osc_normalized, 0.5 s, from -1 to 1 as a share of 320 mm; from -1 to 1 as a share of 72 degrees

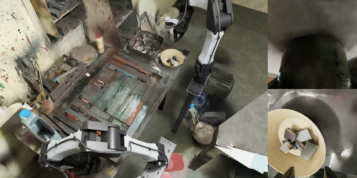R 228 -400 135, 9 30 -95, 4 -95 -30, 31. L 243 425 38, -43 -30 -85, 57 -82 0, 64. Camera -1 489 939, 28 -47 -84, -86 -51 0

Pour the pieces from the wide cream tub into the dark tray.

[-0.018, -0.002, -0.127, 0.086, 0.102, 0.067, 0.40, 0.001, -0.004, 0.125, 0.030, -0.051, -0.002, 0.52]
